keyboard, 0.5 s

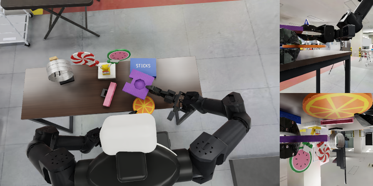R 30 1154 391, -92 0 40, 0 -100 0, 15. L -40 1213 256, 79 1 61, 0 100 -1, 7. Camera 1269, -1 95 30, 100 1 0

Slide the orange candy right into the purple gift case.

R> d1 r4 s12 q3 x15 L> a63 r13 s8 e8 x7
